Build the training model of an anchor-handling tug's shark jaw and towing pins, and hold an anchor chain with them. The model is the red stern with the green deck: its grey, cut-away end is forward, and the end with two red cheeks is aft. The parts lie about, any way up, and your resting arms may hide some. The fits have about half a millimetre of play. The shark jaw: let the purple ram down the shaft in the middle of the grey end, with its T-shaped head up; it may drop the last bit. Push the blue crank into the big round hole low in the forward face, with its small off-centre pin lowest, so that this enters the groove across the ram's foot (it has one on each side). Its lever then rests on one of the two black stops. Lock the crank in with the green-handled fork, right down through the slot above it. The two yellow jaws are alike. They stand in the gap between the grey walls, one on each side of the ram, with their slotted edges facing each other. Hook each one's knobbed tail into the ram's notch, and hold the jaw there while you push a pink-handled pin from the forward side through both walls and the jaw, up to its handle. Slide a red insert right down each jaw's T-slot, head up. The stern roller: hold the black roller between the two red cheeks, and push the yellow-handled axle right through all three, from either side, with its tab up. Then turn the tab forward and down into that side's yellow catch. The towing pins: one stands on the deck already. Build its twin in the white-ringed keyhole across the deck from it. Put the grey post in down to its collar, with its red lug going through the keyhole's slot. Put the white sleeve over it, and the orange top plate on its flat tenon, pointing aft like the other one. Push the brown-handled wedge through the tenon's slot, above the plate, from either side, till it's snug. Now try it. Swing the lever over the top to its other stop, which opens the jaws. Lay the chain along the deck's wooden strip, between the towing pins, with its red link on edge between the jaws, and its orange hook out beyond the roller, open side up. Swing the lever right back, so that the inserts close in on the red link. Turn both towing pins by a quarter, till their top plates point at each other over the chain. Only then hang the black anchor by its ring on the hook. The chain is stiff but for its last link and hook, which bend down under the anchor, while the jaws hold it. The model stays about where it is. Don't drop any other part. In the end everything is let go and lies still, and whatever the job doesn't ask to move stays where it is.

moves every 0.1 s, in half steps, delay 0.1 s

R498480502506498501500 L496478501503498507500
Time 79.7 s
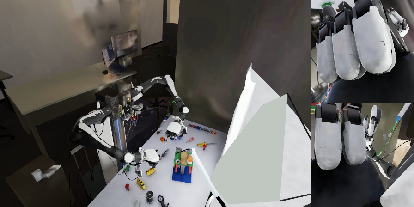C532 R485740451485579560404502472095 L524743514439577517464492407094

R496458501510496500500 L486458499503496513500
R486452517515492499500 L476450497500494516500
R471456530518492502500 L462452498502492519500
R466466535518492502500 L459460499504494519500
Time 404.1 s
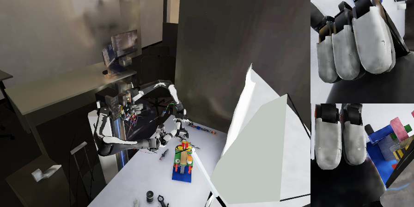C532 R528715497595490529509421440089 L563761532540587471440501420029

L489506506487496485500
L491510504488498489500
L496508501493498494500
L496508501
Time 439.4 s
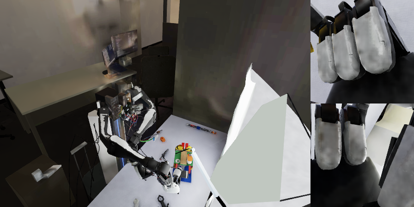C532 R533734426577519561504403525041 L501738445578523558494595469015

hold
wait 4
R502500502
R501502504500502500490
R503502507
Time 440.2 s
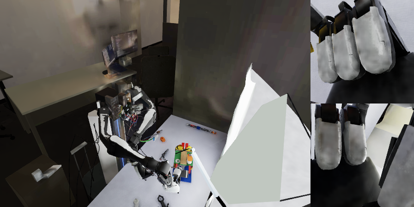C532 R533734427577519561504403525041 L501738445578523558494595469015

R500502508
R500502508
R500504508
R500504508
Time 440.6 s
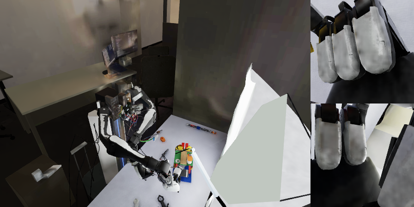C532 R533734428578518560504403525041 L501738445578523558494595469015

R500504508
R501502504
hold
hold
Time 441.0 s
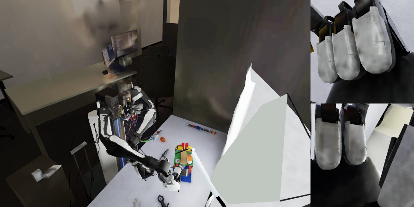C532 R534735429578518561504403524041 L501738445578523558494595469015

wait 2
R501502504
R502502509
R503502513
R503504515
R501502513
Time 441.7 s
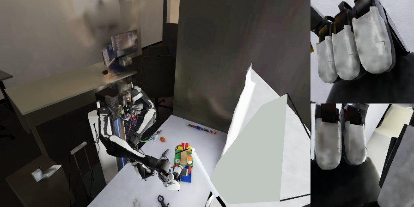C532 R534735430578518560504403525041 L501738445578523558494595469015

R502502511
R502502511
R503502507
R501500504
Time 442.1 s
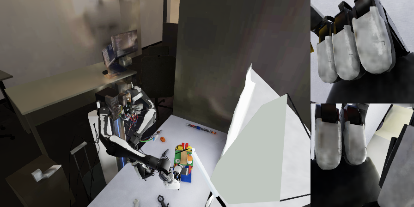C532 R534736433578519560504403525041 L501738445578523558494595469015

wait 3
R500502502
R501502504
R500502508
R502502511
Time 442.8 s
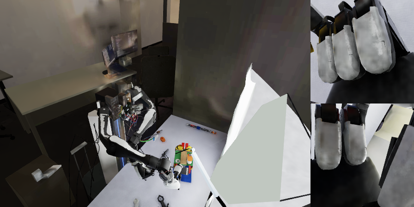C532 R535736433578519560504403525041 L501738445578523558494595469015

R502502511
R501502506
hold
hold
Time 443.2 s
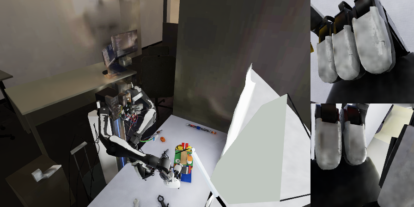C532 R535736435578518560504403525041 L501738445578523558494595469015

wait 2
R501502504
R502502511
R501502513
R501502513
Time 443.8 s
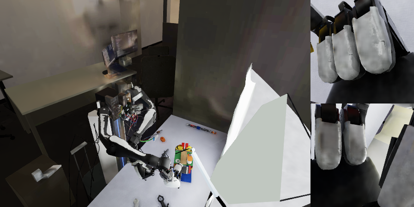C532 R535737436578519560504403525041 L501738445578523558494595469015

R501504513
R502502509
hold
hold
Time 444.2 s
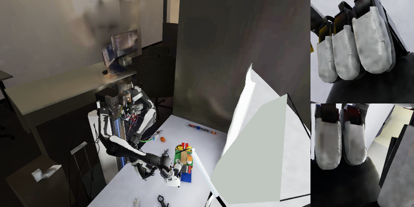C532 R535737438578519560504403525041 L501738445578523558494595469015

hold
L504498499
L509496498
L511496496
L511496496
L511496496
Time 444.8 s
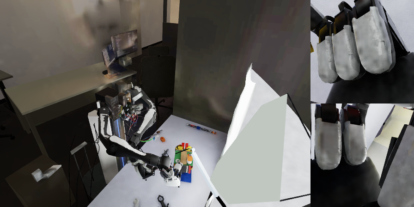C532 R535737438578519560504403525041 L502738445578523558494595470015

L511496496
L509496496
L507496495
L505496497
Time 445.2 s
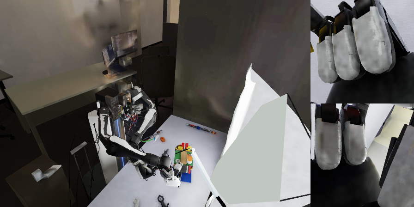C532 R535737438578519560504403525041 L503738445578523558494595470015

L505496497
L505496497
L505496497
L505498497
L505498497
L505498497
L504498499
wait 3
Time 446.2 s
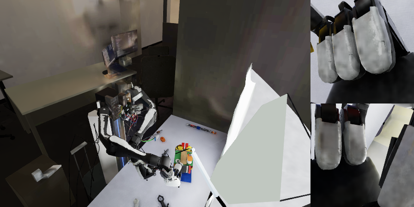C532 R535737438578519560504403525041 L504737445578524558494595470015

hold
L507498497
L511498496
L511498496
L515498497
L513500497
L509500498
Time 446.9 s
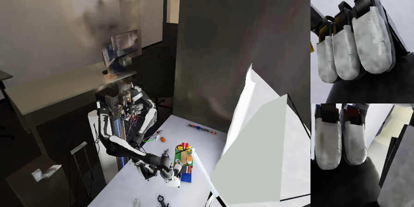C532 R535737437578519560504403525041 L506737444578523558494595470015

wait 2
L496500501
L496500501
L496500501
L496500501
hold
R502488472502502500522
R506478444503504503522
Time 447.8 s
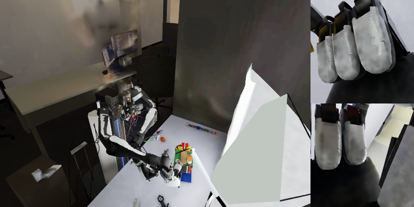C532 R535737437578519560504403525041 L507737444578523558494595469015

R513472433505508503518
R509482442507520504511
R499500467510524508508
R491506486516524512506
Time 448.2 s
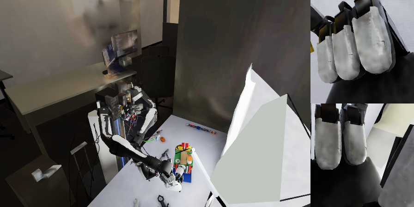C532 R537732427582517555507402519052 L507737444578523558494595469015

R487510483517526514505
R484510478517528514500
R481512475517528514500
R480512471517528514500
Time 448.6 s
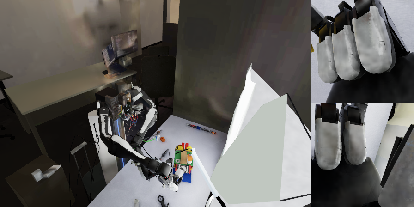C532 R537733426590517541517402503053 L507737444578523558494595469015

R480510471517530514500
R479508467518530512500
R477508464518530512500
R478508462518532512500
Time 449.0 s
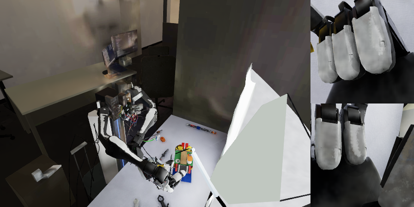C532 R535733421595520524524404485053 L507737444578523558494595470015

R478506462516532512500
R476506462516530512500
R474504461516530512500
R475504458518532510500
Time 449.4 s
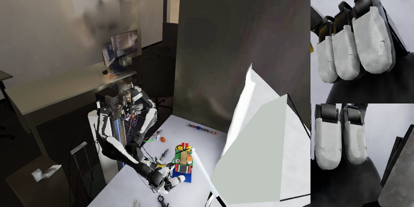C532 R532734414597525505525409466053 L507737444578523558494595470015

R474502459518530510500
R473504457518530510500
R473502457516532510500
R473502457516532510500
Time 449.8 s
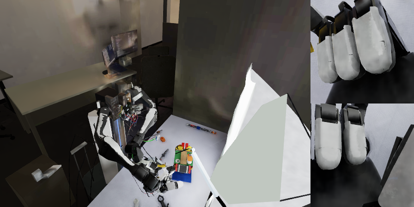C532 R529733408595530490521416451053 L507737444578523558494595470015

R470498459518530510500
R470498459518530510500
R470500461518530510500
R467500462518530510500
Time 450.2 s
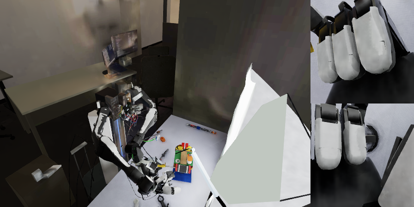C532 R526733401588539473513425435053 L507737444578523558494595470015

R467500462518530510500
R467500464518530510500
R465500466520530511500
R464500468520528511500
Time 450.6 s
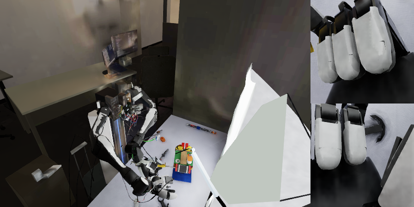C532 R520732394577550460500438422053 L507737444578523558494595470015

R464502468520528511500
R464502470520530511500
R463504471520530511500
R462504475520528511500
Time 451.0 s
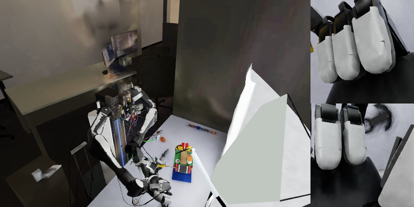C532 R515732388564562455487451414053 L507737444578523558494595470015

R460504477520528513500
R459504481520526513500
R461504483520526513500
R458506485522526513500
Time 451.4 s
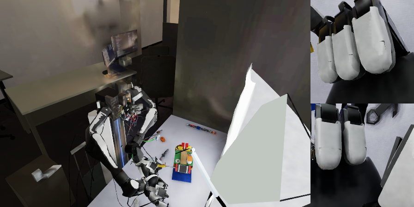C532 R509733385549574455472464411053 L507737444578523558494595470015

R460506487522526513500
R457508491521526515500
R458508495521526515500
R460508497521524515500
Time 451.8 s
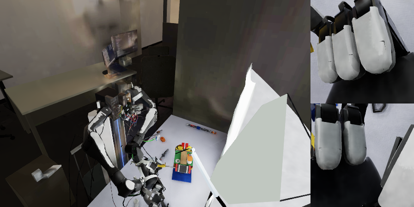C532 R502734384534586461458476412053 L507737444578523558494595470015

R457510499523524515500
R456510503523524515500
R456510505523524517500
R457510509523522517500
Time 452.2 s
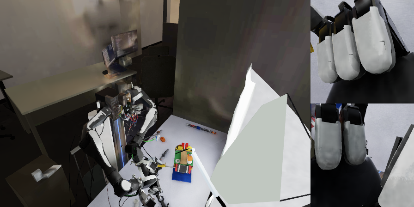C532 R495736385518594473445487418053 L507737444578523558494595470015

R457510509521522517500
R456512513523522517500
R456510515522522519500
R455510517522522519500
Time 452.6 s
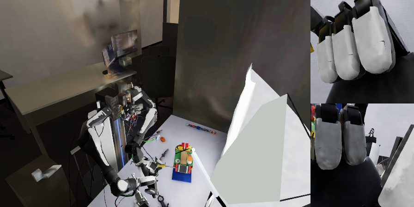C532 R489738387506599487434494425053 L507737444578523558494595470015

R457508517522520519500
R455510519522520521500
R456508521522520521500
R456508525522522521500
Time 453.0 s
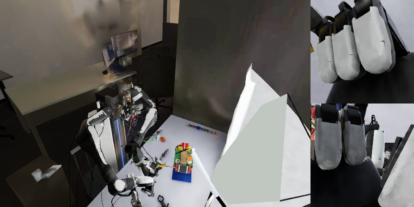C532 R481740392490599507423497437053 L507737444578523558494595470015

R456506525522520521500
R456506525522520521500
R456506525522520521500
R455506529522520523500
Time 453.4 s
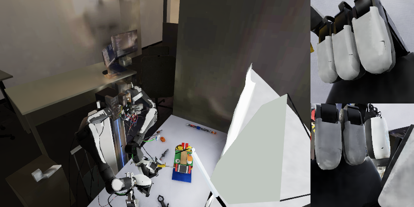C532 R473741398480594527414496449053 L507737444578523558494595470015

R455504529521520525500
R457502529522520523500
R457502527520520523500
R457500529519518525500
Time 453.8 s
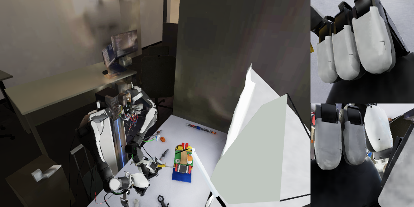C532 R466741405472584546408490461053 L507737444578523558494595470015

R456500531521518525500
R459498530519520525500
R457498529519520527500
R461496530519520525500
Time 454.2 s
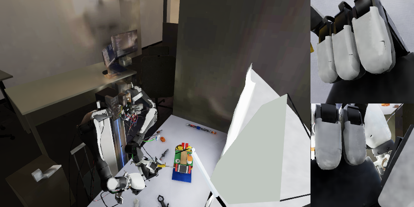C532 R460741410467572561406482471053 L507737444578523558494595470015

R461494528519520525500
R459494526519520527500
R461494526517520526500
R474496515509510516500
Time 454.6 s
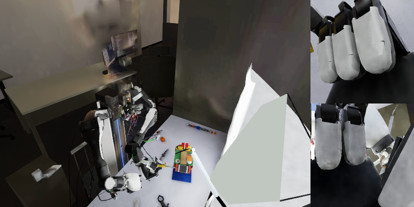C532 R453740417468554578407468484053 L507737444578523558494595470015

R477496513509510514500
R477494513511512517500
R474496515508512518500
R482498508504506511500
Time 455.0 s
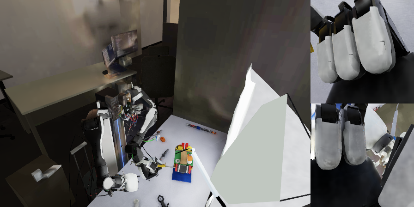C532 R450739420470546584409460489053 L507737444578523558494595470015

R484498507504506509500
R486496507506508511500
R484496509506508511500
R484496509506508511500
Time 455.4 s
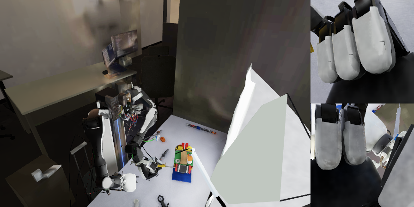C532 R447738423472539588411454492053 L507737444578523558494595470015

R482494508508508512500
R487496505503504507500
R491500502
R494500501
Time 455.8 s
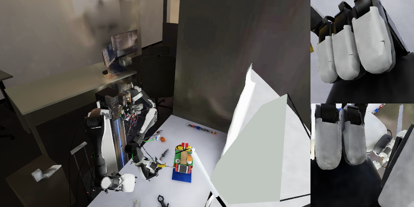C532 R445738424475534590414450495053 L507737444578523558494595470015

R496498499
R496498499
R496500499
R496500499
hold
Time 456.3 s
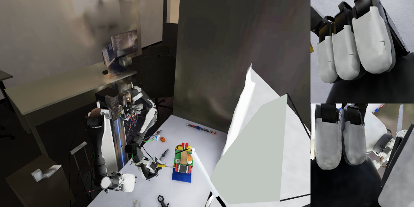C532 R445738424475534591414450495053 L507737444578523558494595470015

hold
R488496510508510512500
R480490518514520521500
R475490519515522526500
R476490517515524526500
R478490516513524525500
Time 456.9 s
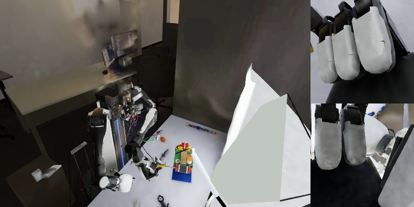C532 R441736427483523596421438501053 L507737444578523558494595470015

R478488516513524525500
R481488514513526523500
R481488510511526525500
R481490510511526525500
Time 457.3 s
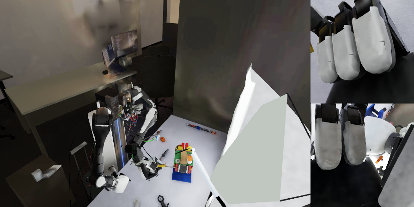C532 R438733430498512599434425507053 L507737444578523558494595470015

R484488507509528524500
R487488505509528524500
R487488503509528524500
R490490500507528524500
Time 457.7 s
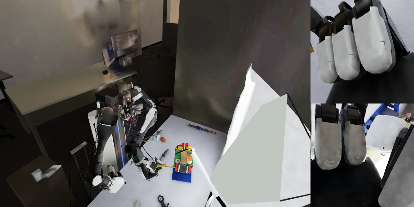C532 R435731431516506598450414513053 L507737444578523558494595470015

R490490498507528524500
R493490496505530522500
R495490495504530521500
R498490491504532521500
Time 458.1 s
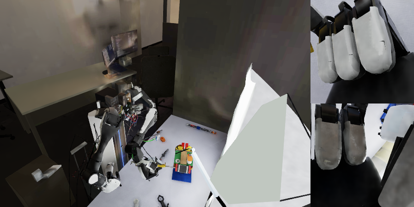C532 R434729431536505593468407518053 L507737444578523558494595470015

R503492488504532521500
R505492485502532519500
R508492481500532516500
R511494478499532516500
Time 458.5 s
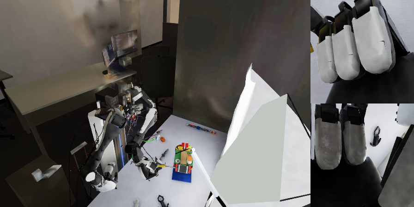C532 R435727428556509582486403521053 L507737444578523558494595470015

R511494480497528514500
R509496486496520507500
R509496488497516505500
R508496490499514504500
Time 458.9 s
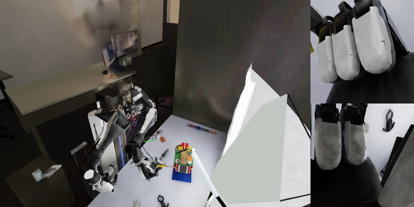C532 R437726425569515570497403523053 L507737444578523558494595470015

R508498490499512504500
R508498490498512502500
R510498490498512502500
R508498490497512503500
